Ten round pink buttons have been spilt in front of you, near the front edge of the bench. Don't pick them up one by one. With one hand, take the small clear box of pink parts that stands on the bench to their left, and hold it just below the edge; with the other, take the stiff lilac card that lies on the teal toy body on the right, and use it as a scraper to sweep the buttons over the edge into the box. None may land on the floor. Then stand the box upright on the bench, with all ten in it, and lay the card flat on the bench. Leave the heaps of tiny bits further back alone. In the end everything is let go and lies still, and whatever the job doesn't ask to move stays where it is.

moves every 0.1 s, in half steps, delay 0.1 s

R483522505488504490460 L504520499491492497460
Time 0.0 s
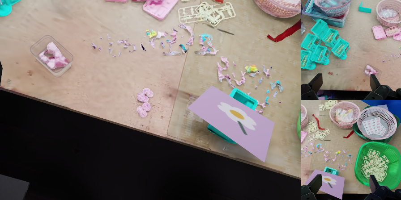C567 R612618313515587548596498473088e556574172 L436621359510588546597502475088e416572209

R463542511476506478460 L508540501482486493460
R448562516466508468461 L514560499476478490460
R444572518459510463472 L516570499471474487460
R448574516457510463483 L518572499467472488465
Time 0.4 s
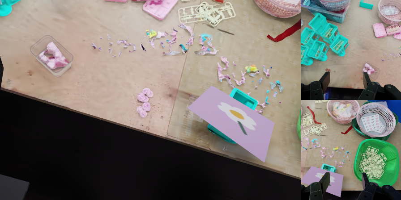C567 R606623315524589539595486473058e554572175 L437626359511591541598497480060e416569212

R452574515455508464493 L518570499467472488474
R454570514455506464500 L518566501468472490484
R452564517455504465500 L516560501470472489494
R468540516465504476500 L513538504476478492500
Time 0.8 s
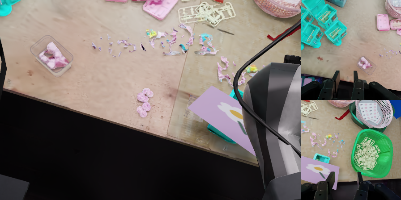C567 R596636317541589521590463477046e550565184 L440638358512595528599489493029e418563220

R466540516467502475500 L514534508478478492500
R464544515467498474500 L516534507476476492500
R468536512471498477500 L514526508481480493500
R461544511471494477500 L514532508479480494500
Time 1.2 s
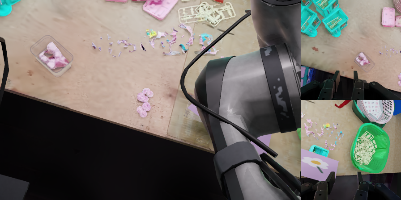C567 R590644318552585508585449486046e549558196 L441645357514597519599485504030e419557227

R457548512471492475500 L516536507476478492500
R465542510475492476500 L514530508480480491500
R459550509477488476500 L514534508478480492500
R456556506479482473500 L516538509476478492500
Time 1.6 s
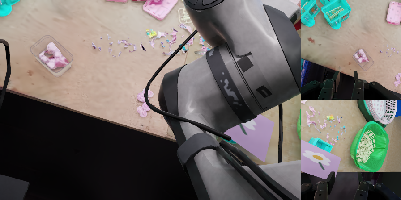C567 R584653319562579502579438499046e549554206 L443652357517598511597482513030e421553235

R464546504484484477500 L514530510480480491500
R462552501487478476500 L514536512478480492500
R461556499491474473500 L516542511476478490500
R472542501496478478500 L512530512480480491500
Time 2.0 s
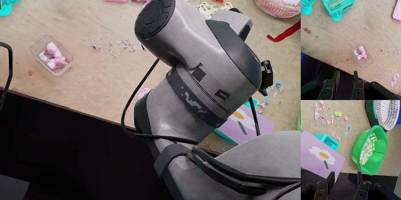C567 R577662318570571504570430514046e549552215 L444658357520598503595480523030e422550243

R473550495502474477500 L513538514478478492500
R474554492506468477500 L515542514476476490500
R474562489512460475500 L519550515474474489500
R472566483516458475500 L519556515471472487500
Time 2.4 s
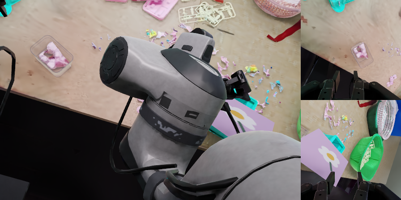C567 R572670317577562514558422524046e548551219 L446665356524597494592480535030e423547253

R478564480520458474500 L519560515469472487500
R482558479522458474500 L521562516469472487500
R484554480526458475500e444524496 L522562518467472488500
R485552482528458475500e428538483 L524562518467472488500
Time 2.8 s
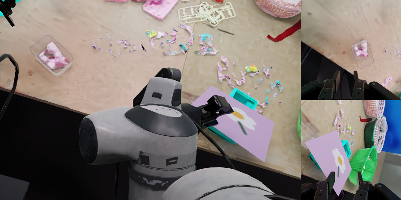C567 R567679313579550537541413529046e543553219 L448675356531594484585480549030e425546266

R487550482530460474500 L526562518467472488500
R489546484530462474500 L525560516467474488500
R494538491532464474500 L525556514469476487500
R498528498532466474500 L523548514472478489500
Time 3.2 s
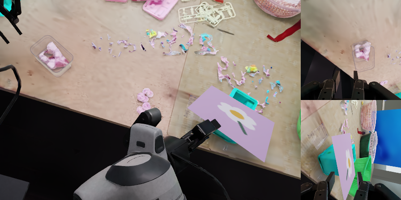C567 R563688307574536557527407525046e534559216 L450685356539589476576483562030e426547282

R501522506530470476500 L521538514476480490500
R504514511523482484500 L519522515482486493500
R504512511520486486500 L517514515485488495500
R502512510518490489500 L517508513487490494500
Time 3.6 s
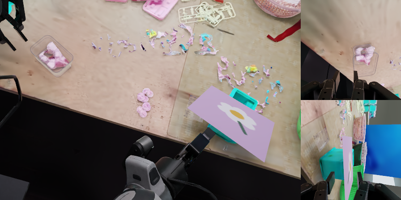C567 R562692305567522571514402517046e523570205 L451693356544585470570487570030e428549293

R497514507517492491500 L514506512489490494500
R495516507517492491500 L514508512489490494500
R493516507517492491500 L512508510489490494500
R495514507517492491500e460566473 L512510510489490494500
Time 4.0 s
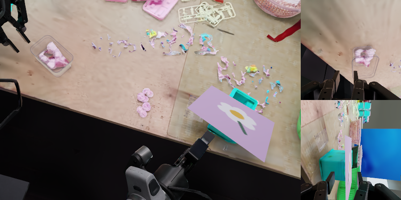C567 R562693304564515575508401512046e519577200 L453695356547583468568489573030e428551297

R496512509515492493500e466558480 L512506512489490494500
R498506511513496494500 L510500512491492496500
R500502512511500496500 L508494513493494495500
R500498512510502498500 L508490511495496497500
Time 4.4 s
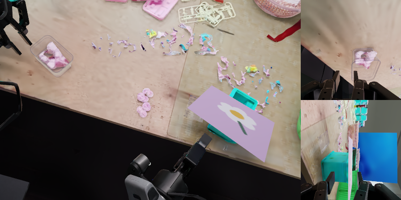C567 R561695304561510578505401509046e516582197 L453698356549581467565491575030e429552301

R500498510508502499500 L508488511497496496500
R499496508508502499500 L508488509
R499496508508502499500 L506490509
R499496508506502499500 L503494506
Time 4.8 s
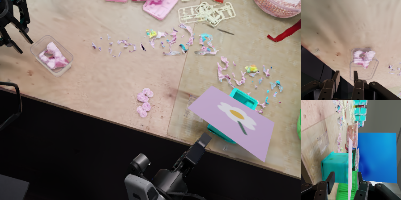C567 R561695304561509578505400508046e515583197 L454697357550580467565491576030e429552302

R499498506 L500496502
hold
hold
hold
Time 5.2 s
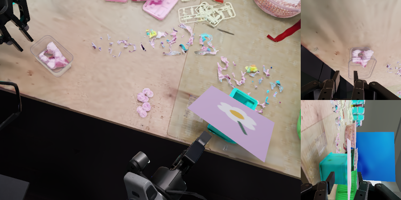C567 R561695305562507578505400506046e514585197 L454696358551580467564491576030e428552302

hold
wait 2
R515498516 L520520488500502500500
R528498530 L535534479500504500500
R536496542 L544546474500506500500
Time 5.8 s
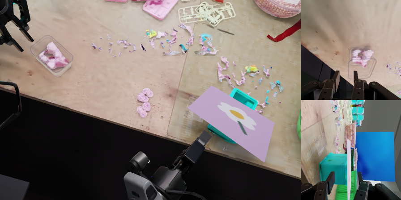C567 R562695306562507578504400505046e514585197 L455696358551579466564492577030e429553302

R531500539 L535542477502506502500
R531502537 L527542479505506503500
R526506532 L519538482507506503500
R524506530 L515536483506506501500
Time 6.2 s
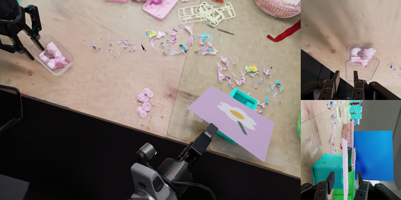C567 R565694310563505577504400503046e511588198 L461701355551578464564493576030e431554305

R523506528 L514534485506504501500
R521506525 L512532486506504501500
R520506521 L510528488509504503500
R520506519494498503500 L510526486509506503500
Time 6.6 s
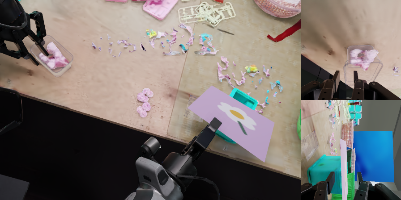C567 R568694314563505578504400503046e509591198 L463705353551578464564493576030e432556308

R518506519494498503500e490506514 L510526486509506503500
R518506519494498503500e489506516 L508524486507506503500
R515508514494498503500 L504520489507504503500
R512508510494498503500 L501516492507504503500
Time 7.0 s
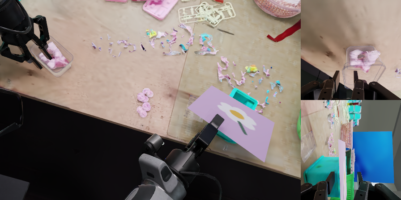C567 R569693316563504578503400503046e508592199 L464707352551578464564493576030e432556309

R507508507494498503500 L499512494509504503500
R505508505494498503500 L499510494509504503500
R505508505492498503500 L499508494509504503500
R505508505492498503500 L499508492507506503500
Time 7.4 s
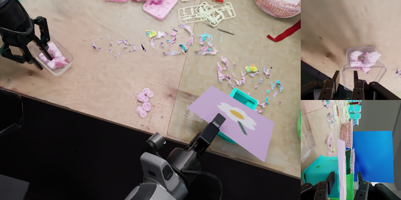C567 R570693316563504578503400503046e508593200 L465708352551578464564493576030e433557309

R507506505 L501506492506504501500
R508502501 L501502494
R506502499
L498496500
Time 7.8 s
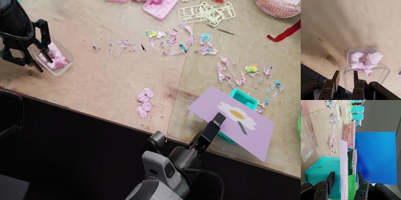C567 R570694317562507578504400505046e508592200 L465710351550579465566492575030e433557309

L498494502
L500492502
L500492502
L500494500
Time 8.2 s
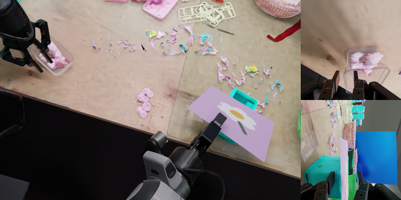C567 R571694316562507578505400506046e508592200 L465709351550580466566491575030e433556309

hold
hold
hold
hold
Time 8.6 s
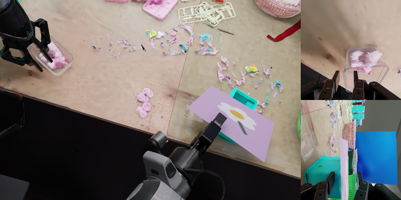C567 R571694316562507578505400506046e508592200 L465709351550580466566491575030e433556308

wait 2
R498500500502500500460 L498500500498500500470
R498500500502500500460 L498500500498500500470
R498500500502500500460 L498500500498500500474
R498500500500500500469 L498500500498500500483
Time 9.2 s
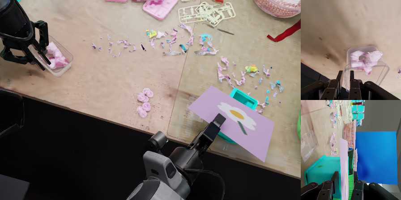C567 R571694316562507578505400506026e508592200 L465709351550580466566491575012e433556308

R498500500500500500479 L498500500498500500493
R498500500500500500490
hold
hold
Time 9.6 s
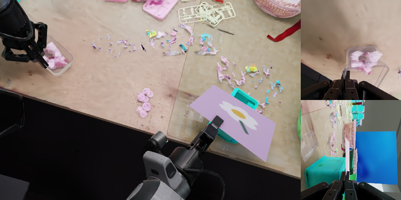C567 R571694316562507578505400506003e508592200 L465709351550580466566491575002e433556308

hold
hold
hold
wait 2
R484468521496500503498 L504474499
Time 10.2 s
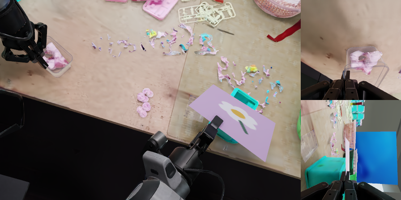C567 R571695317562508578505400506003e508592200 L464709351550580465566491575002e433556308

R465436543491500506498 L509446494500498500498
R456428551476502514498 L528444475500492500498
R458438538461504521498 L546450453502486500498
R481472509463506519498 L540468450504488499498
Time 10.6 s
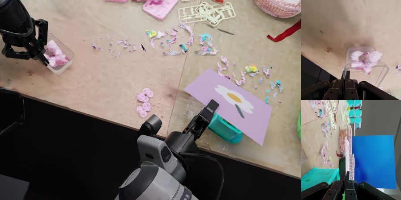C567 R565685325560510579508400506003e511587201 L466704351550579465565492576002e433554305

R503500483470506514498 L533482455504490501498
R513522469477504506498 L517492472505494503498
R511520472484500501498 L508498488507494503498
R509514480489498498498 L507500495507496503498
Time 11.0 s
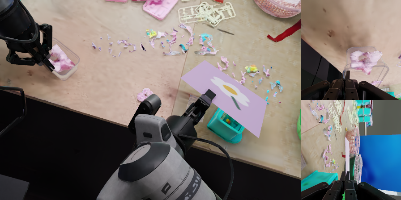C567 R563682327561523576516403516003e519573205 L470701346552578465562493578002e432552299

R507508484491498497498 L508502497506496501498
R506506489492500499498 L507500495
R505506493494500499498 L505500495
R504504497 L502498498
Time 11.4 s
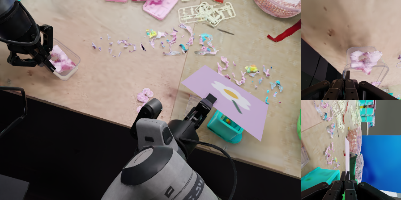C567 R563683325561524576515403519003e520572205 L470701345552579468561492579002e433551298

hold
hold
hold
hold
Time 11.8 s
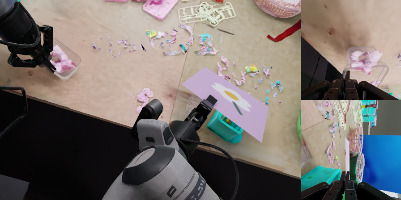C567 R564683325561526575515403521003e521571206 L470701345552580469561491579002e432551297

hold
R482490524496502503498 L514502485500496500498
R464480545491502508498 L529502468500492500498
R452474560489502508498 L537502459500490500498
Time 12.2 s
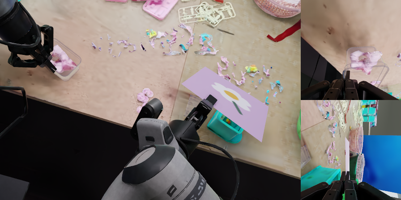C567 R563683325561526575515404522003e522570206 L471701345553579469560491580002e433551296

R446474563477502516498 L548498442500488502498
R447478556466504525498 L555496435500484502498
R452482551459506530498 L560494428500482502498
R453486543453506535498 L562492426500480502498
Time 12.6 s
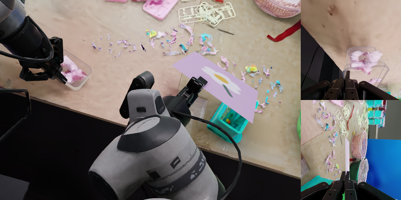C567 R556678335559537571522407531003e527564212 L479702337555579473554491584002e434549292

R450492536450506536498 L561490424500480502498
R446498528448506536498 L562490426500480502498
R443500525448504536498 L562490428500480502498
R443502525450504536498 L562490428500480502498
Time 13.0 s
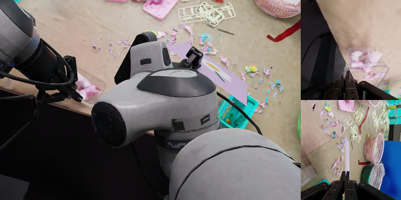C567 R551674342553561559537421549003e543553223 L489702326558579479545491589002e436548285

R445502524450504536498 L562490430500480502498
R447502522451504533498 L564490429500480502498
R449504519449504534498 L564490429500480502498
R450508517449504532498 L566490429500480502498
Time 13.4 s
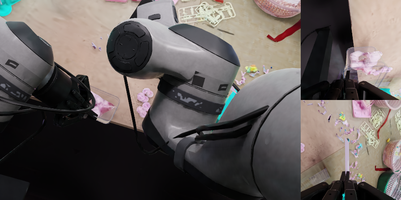C567 R546673346540582541550443565003e556548233 L498702315559579485535491593002e438547278

R452514515449504532498 L566494427500484502498
R452518513447504532498 L564498427500488500498
R453526509447504532498 L560508426500494500498
R450530507445504534498 L558516428
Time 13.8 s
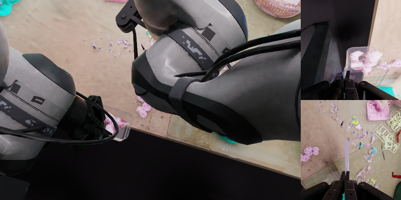C567 R542674350528594521558466574003e564548245 L507702304560580490527491596002e440547273

R450538507445504534498 L549544446
R452542507446504536498 L543570466
R456550506448504536498 L534590488
R460550505450504536498 L531598501
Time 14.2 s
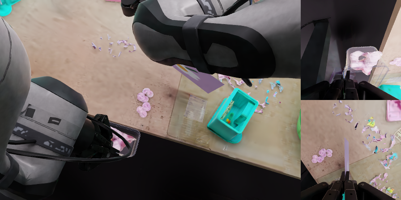C567 R539680351514599498562493578003e573551260 L511706296561579492526489596002e444548275

R464542503457504530498 L528590509
R465538500466502525498e539550582 L530574519
R465530500475502517498e524542563 L531556525
R467522496480502512498 L531540527
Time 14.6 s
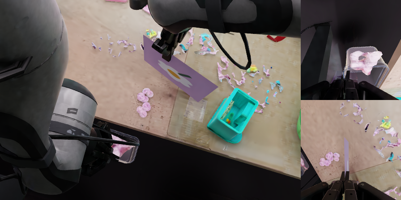C567 R538689352500598481563515576003e583558274 L511716295559581491527491596002e454553289

R466514494483500509498 L529530525
R468508494485500507498 L528524521
R472504493487500504498 L526520520
R477502494487500504498 L524520520
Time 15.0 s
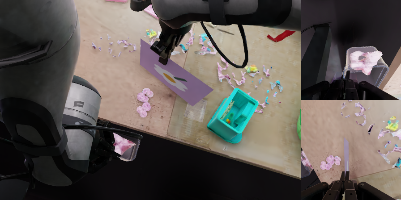C567 R537694352496597476562521575003e586562279 L512720297558581491527491596002e458556294

R477502494489500504498 L524520520
R479502494489500504498 L524520520
R479498494491500504498 L522516518
R479492496490500502498 L521514514
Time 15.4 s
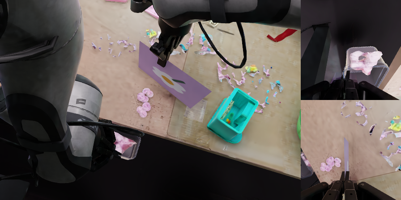C567 R537696352494596473562524574003e587564282 L513721298558581491527491596002e459557296

R479488496492500501498 L521512513
R479484496494498501498 L521510513
R479482494494498501498 L521508513
R481482493494498499498 L516508511
